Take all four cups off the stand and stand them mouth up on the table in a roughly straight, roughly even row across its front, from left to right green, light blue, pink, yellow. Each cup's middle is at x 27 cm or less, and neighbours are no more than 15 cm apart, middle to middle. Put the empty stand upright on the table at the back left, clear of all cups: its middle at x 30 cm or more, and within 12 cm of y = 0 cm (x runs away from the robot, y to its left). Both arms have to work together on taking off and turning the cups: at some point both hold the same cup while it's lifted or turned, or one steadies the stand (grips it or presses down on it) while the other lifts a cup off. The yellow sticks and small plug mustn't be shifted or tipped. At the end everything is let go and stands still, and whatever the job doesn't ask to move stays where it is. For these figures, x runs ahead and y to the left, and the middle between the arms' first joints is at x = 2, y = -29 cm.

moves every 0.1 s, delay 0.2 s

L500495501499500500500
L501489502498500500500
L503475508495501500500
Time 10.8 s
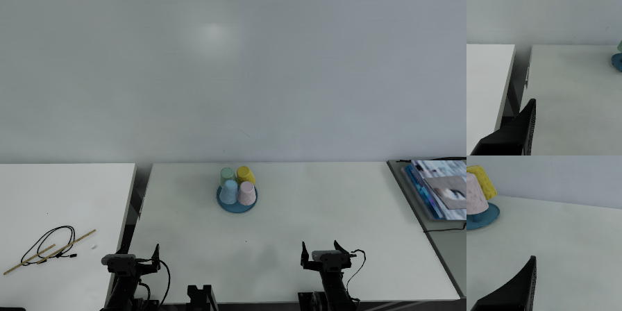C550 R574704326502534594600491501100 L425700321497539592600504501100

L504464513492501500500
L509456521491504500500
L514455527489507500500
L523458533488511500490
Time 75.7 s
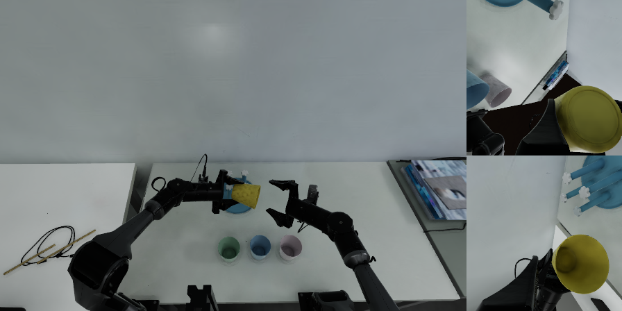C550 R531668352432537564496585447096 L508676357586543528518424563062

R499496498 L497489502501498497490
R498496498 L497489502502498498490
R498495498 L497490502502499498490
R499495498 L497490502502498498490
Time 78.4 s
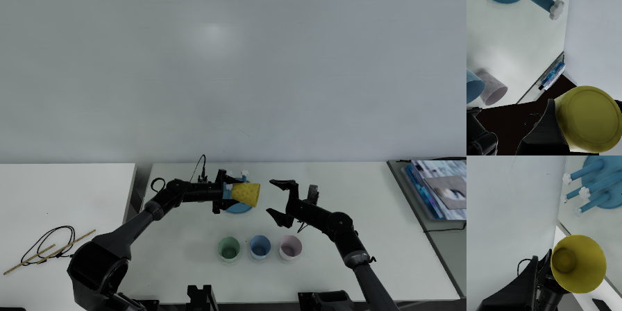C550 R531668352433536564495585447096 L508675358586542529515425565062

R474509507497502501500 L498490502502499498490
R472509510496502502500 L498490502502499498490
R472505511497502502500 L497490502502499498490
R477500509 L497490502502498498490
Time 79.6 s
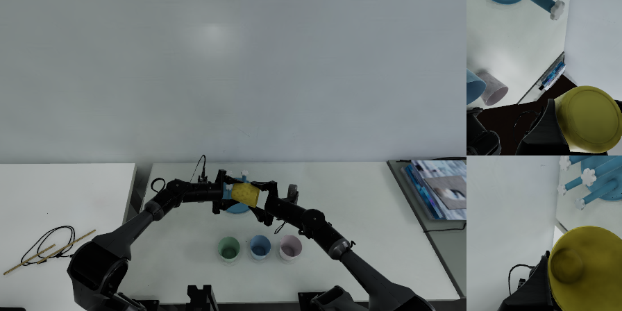C550 R516672355434539564494582444078 L508675358586543529516425565062

R498497500 L497489503502498497490
R498498500 L497489502502499498490
R498497500 L498489502502499498490
R498497500 L498489502501499497490
R498497501 L498489503502498498519
R498497501 L498489503502498498519
R498497501 L497489503502498498514
R498496500 L497489502502499498500
R498496500 L498489502502499498500
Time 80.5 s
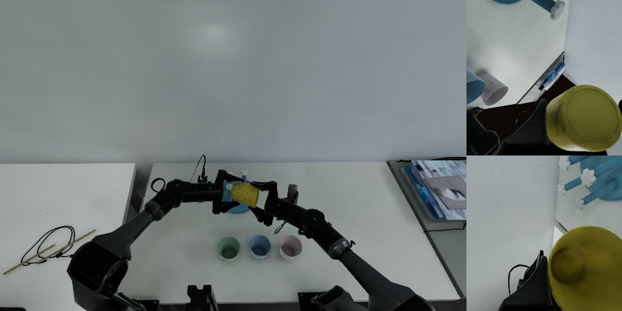C550 R516672355434539564494582443078 L508675358586543529515425565079

R498496500 L498489502502499498500
R498496500 L498489503502498498500
R501496499 L496489503502498498500
R503496498 L494489504502499498500
R513495496501499500490 L488490505503499498500
R520494492 L482491507503499499500
R525494488502495494490 L483492504506504503500
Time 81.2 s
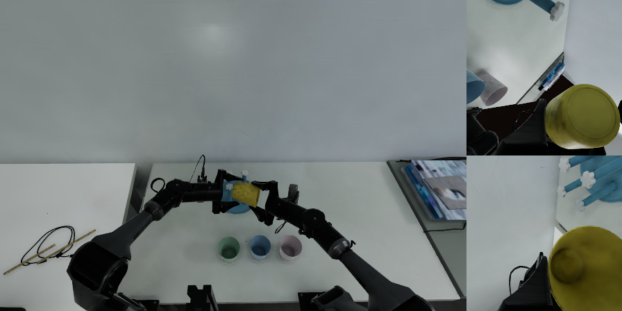C550 R518672356435540565493582443078 L507675358586543530515426565080

R526495485503492488490 L485493501509508508500
R528496483503489483490 L491492500513512512500
R528495482504488480490 L494492500515513515500
R531495481504487479490 L496494502515514516500
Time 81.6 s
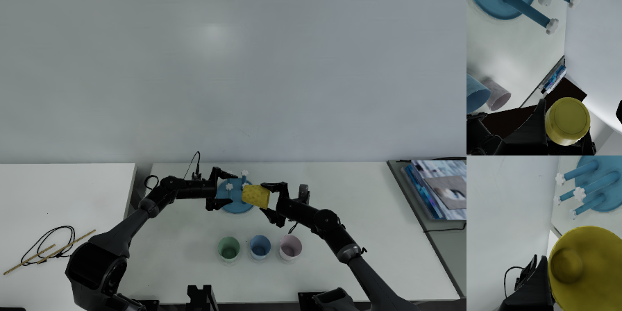C550 R526672353436544563503583444078 L502675360584546529521423561080

R534495479504487478490 L496496503514513517500
R536496479505487477490 L496497505514513517500
R537496478506487477490 L496497505513513517500
R536496479508490476490 L496497506513513517500
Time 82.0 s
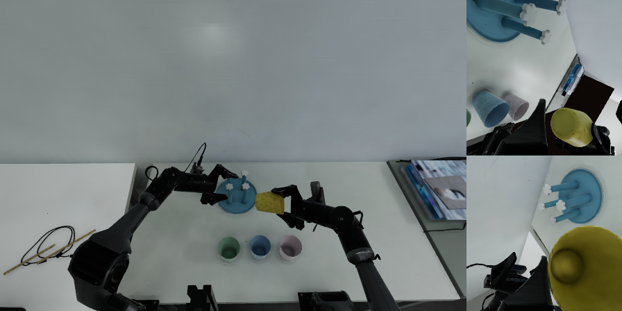C550 R538672348440557556529581449078 L500674362578557525543421544080

R535496480509492476490 L496498506513513517500
R534499481510494476490 L496498506512513516500
R534502482511495476490 L496497507512512515500
R533509483509495476490 L496499507512512515487
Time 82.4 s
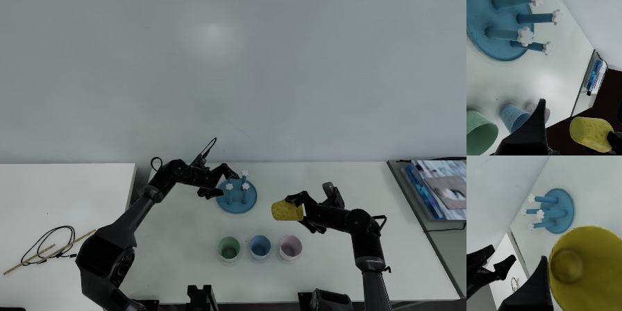C550 R550672342451567556553574458078 L499675364569568523563427526080

R532517482507494475490 L496501507513512515487
R530524483503492476490 L496505506512512515481
R529528483501491478490 L496508506512512514487
R521523487500492483490 L497506505509509511494
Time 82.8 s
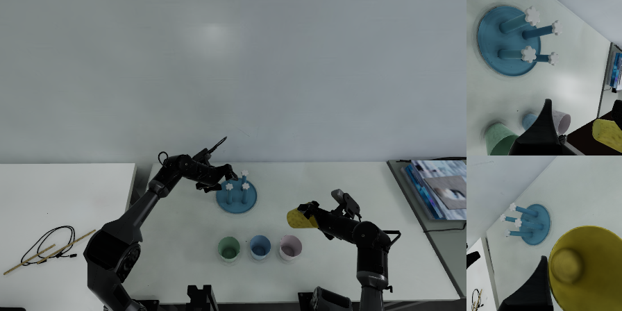C550 R562676337467572561573560468078 L497676367560577523577437508065

R519524487499491485490 L497509506509509510500
R521527487498490485490 L497511507510509511500
R520525489498490486490 L497510507510509510500
R518528490497487486490 L497513509511509511500
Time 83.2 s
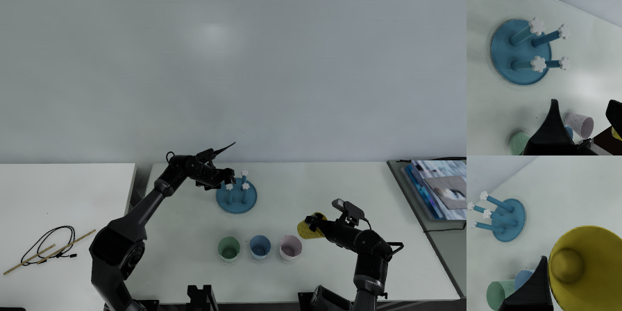C550 R569684333476577559584547473078 L496680369552582524585447496056

R518531491497486487490 L497517510512510512500
R515528493497487489490 L497515508511508510500
R513531495499488487490 L497518508511509511500
R511532497500489486490 L497518509511509512500
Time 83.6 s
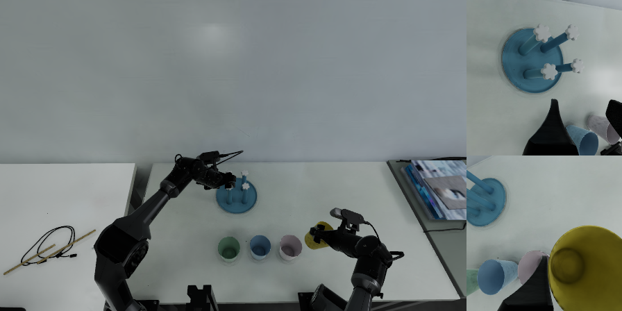C550 R576695329482583553594531485078 L495686371543586527590461481056

R509528498501491488490 L497514509510508510500
R506524500502492487490 L497513507510508510500
R503521501502493488490 L498511506510508509500
R502518502502494488490 L499509506510508509500
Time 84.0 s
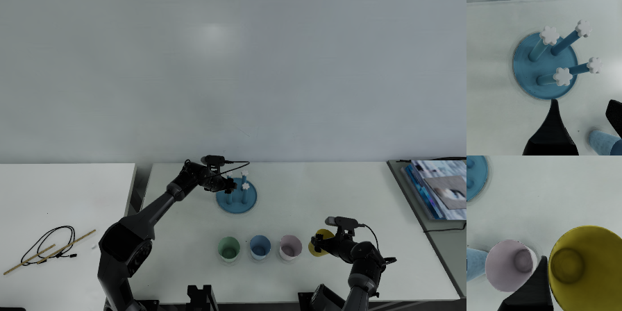C550 R579705327488585551598517494078 L494693373534589531592476469056

R502513502503495490490 L499507506508507507500
R502510502503497493490 L499506505507506507500
R502508502502498495490 L499505504507505506500
R501507502502498496490 L499504503507505506500
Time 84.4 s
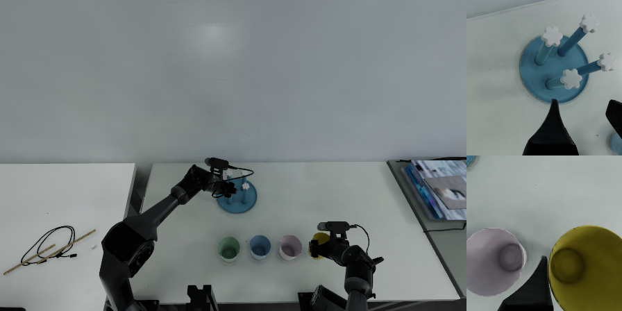C550 R580713327494586550600506502078 L493697374528589536591487460056

R501506501502498496490 L499503504507505506500
R501505501502499497490 L500501504506504504500
R500504501 L500501503505503503500
R500503502 L500502502504502502500
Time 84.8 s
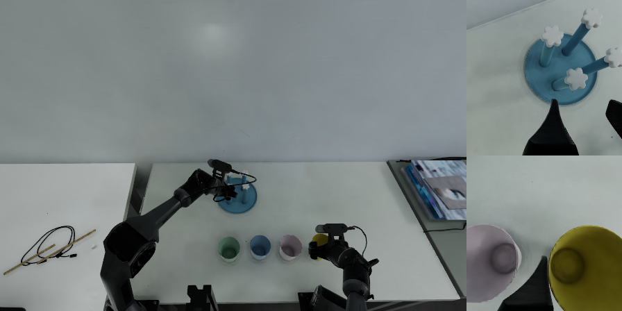C550 R580715327497586552600502503078 L493699374524589539589497454056

R500502501 L500500502503501501500
L501499502
L501497502
L501497502
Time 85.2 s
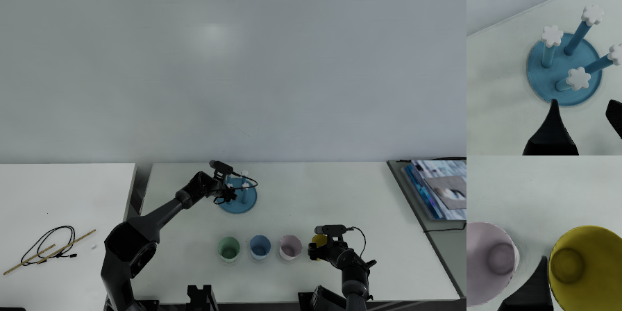C550 R580717327498585552600500503078 L493700375522589541587501452056

R499499502 L501497502
L500497502
L500496502
L500497502
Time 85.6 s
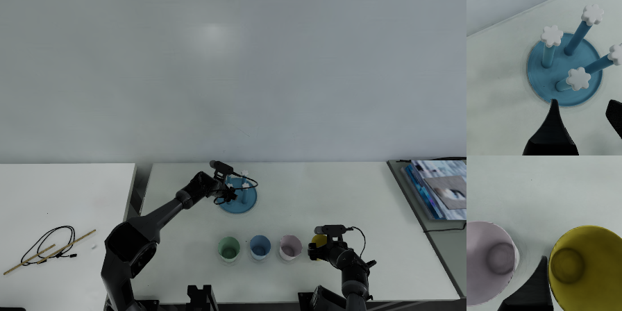C550 R580717327498585553600500504078 L493701375522588541587501452056

L500497501
L500497501
L500497501
L500497501
L500497501
L500497501
L500497501
